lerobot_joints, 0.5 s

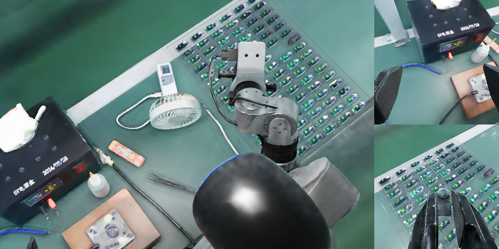R joints -27 -1 -28 -44 58 85 -78, 299 -258 122, 68 -56 -47, -63 -77 1, 13. L joints 24 79 79 -22 -68 81 -41, 230 286 223, 75 -31 -58, -35 -93 3, 82. Camera -6 123 937, 30 -23 -92, -61 -79 0
{"right_j1.pos": -26.6, "right_j2.pos": -0.8, "right_j3.pos": -27.6, "right_j4.pos": -44.4, "right_j5.pos": 57.9, "right_j6.pos": 84.8, "right_j7.pos": -78.2, "right_grip.pos": 16, "left_j1.pos": 23.7, "left_j2.pos": 79.4, "left_j3.pos": 78.8, "left_j4.pos": -22.2, "left_j5.pos": -68.2, "left_j6.pos": 80.9, "left_j7.pos": -41.0, "left_grip.pos": 100}

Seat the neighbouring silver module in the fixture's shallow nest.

{"right_j1.pos": -18.7, "right_j2.pos": -10.0, "right_j3.pos": -21.1, "right_j4.pos": -52.7, "right_j5.pos": 102.9, "right_j6.pos": 88.7, "right_j7.pos": -88.6, "right_grip.pos": 0, "left_j1.pos": 23.7, "left_j2.pos": 79.4, "left_j3.pos": 78.8, "left_j4.pos": -22.2, "left_j5.pos": -68.2, "left_j6.pos": 80.9, "left_j7.pos": -41.0, "left_grip.pos": 100}
